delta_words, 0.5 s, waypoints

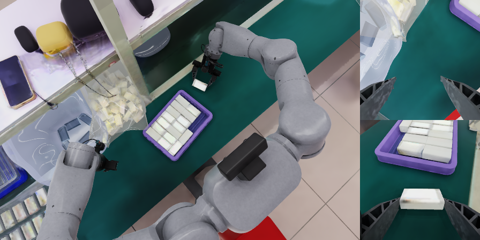R 105 1056 443, -28 79 -55, -89 0 46, 68. L -306 957 41, 0 100 0, 98 0 -19, 82. Camera 1089, 0 97 23, 100 0 0

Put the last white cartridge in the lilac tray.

R right 1 down 2 tipaway 0 open 15 L right 0 tipaway 0 open 1
